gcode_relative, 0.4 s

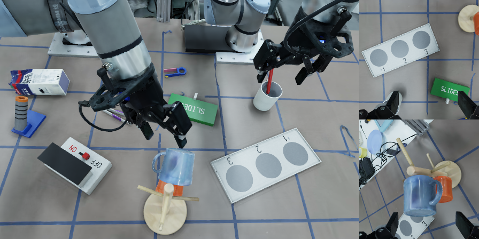R 670 11 322, 36 37 -86, -43 -75 -50, 88. L 533 269 369, 3 0 -100, 0 -100 0, 88. Camera 881 -1 772, -51 8 -86, 2 100 8

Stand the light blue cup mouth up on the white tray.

T1 G91 G1 X-0.2 Y-0.8 Z-1.1 A-0.3 B0.0 C0.1 S88.0
